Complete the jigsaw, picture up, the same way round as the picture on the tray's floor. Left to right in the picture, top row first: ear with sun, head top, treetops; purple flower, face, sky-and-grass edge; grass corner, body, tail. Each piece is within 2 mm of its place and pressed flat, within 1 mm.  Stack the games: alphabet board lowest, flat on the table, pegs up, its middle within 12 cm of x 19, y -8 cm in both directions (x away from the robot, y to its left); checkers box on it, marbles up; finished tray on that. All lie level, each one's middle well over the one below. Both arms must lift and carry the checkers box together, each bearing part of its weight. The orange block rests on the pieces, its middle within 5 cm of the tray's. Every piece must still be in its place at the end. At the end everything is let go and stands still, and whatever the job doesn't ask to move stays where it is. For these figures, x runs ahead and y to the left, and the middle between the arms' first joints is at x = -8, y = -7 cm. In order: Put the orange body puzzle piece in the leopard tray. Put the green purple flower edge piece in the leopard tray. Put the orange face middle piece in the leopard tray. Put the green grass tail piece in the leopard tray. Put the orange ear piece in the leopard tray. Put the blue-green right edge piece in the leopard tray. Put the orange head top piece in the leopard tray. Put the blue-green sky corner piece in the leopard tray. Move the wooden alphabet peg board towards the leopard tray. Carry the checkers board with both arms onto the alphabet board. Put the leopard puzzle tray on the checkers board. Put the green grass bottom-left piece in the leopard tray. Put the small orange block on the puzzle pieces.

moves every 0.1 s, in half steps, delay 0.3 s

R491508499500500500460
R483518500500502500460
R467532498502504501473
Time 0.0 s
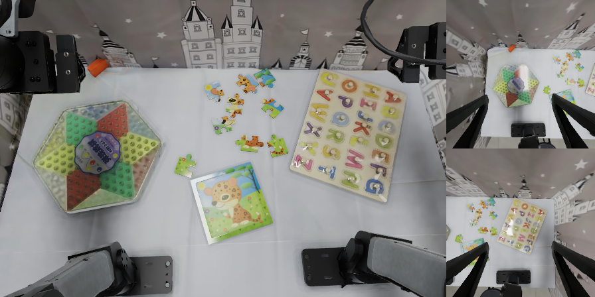C570 R574597319498589545600501504098 L438595313498588547600500505098

R454536499506504502493
R447538499510506503500
R443540503513510502500
R453534508513512502500
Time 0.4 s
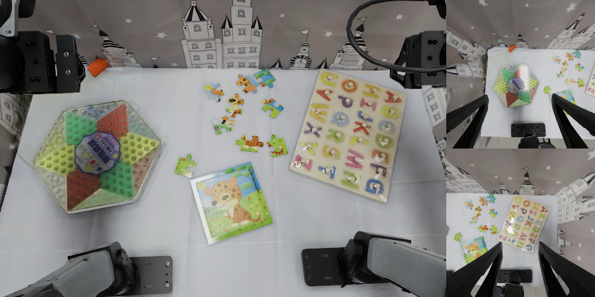C570 R571603318497591541600501505055 L438595313498588547600500505098

R452534512513512502500
R453536513513514502500
R445544512513514502500
R465524511513514502500
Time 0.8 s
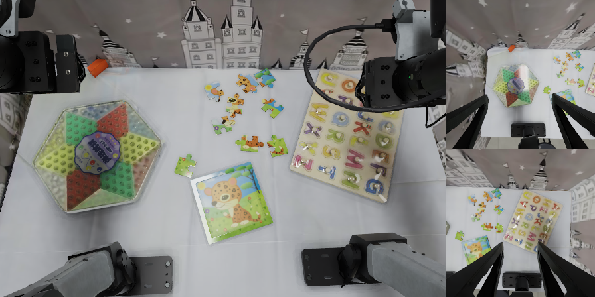C570 R560612316496591541600502506053 L438595313498588547600500505098

R463522513515514503500
R458526514516514504500
R444542509515512503500
R461528509512512504500
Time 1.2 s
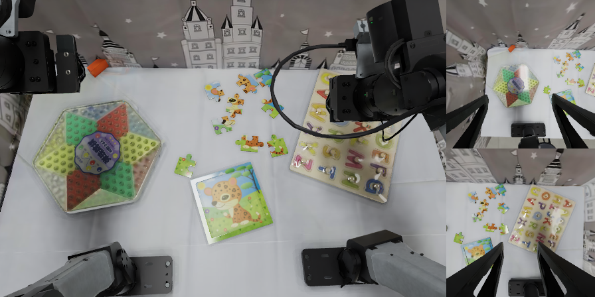C570 R552621316497591542600501504053 L438595313498588547600500505098

R462524515514514505500
R456528517514514505500
R443548511510512503500
R457536511509510501500
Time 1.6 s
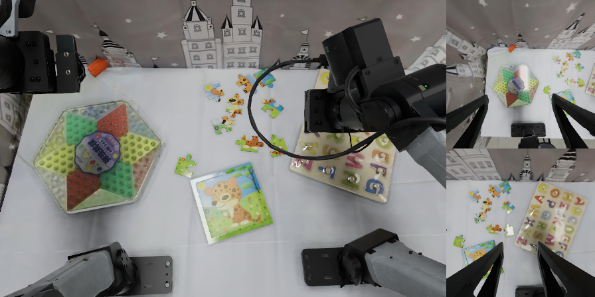C570 R544628315498590544600502502053 L438595313498588547600500505098

R461534514510514503500
R455534514512514504500
R440550511510512503500
R457538511508510503500
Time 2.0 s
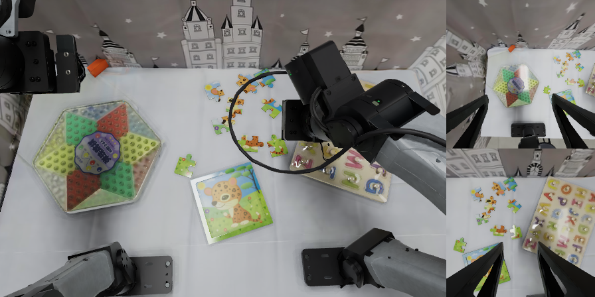C570 R537635314498589545600502500053 L438595313498588547600500505098

R461536514509512504500
R455536514513512507500
R441550509512512504500
R441564507510510503500
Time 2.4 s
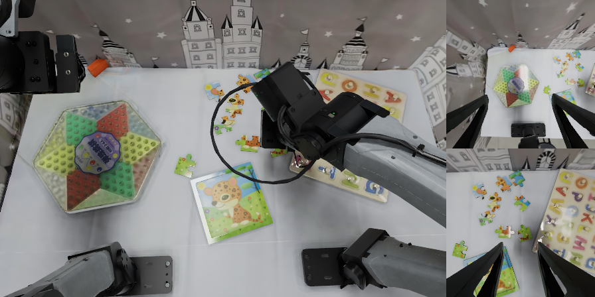C570 R529643314499589546600502498053 L438595313498588547600500505098

R450558511509512504500
R462548515511512505500
R474528516511510505500
R482524514512508504500
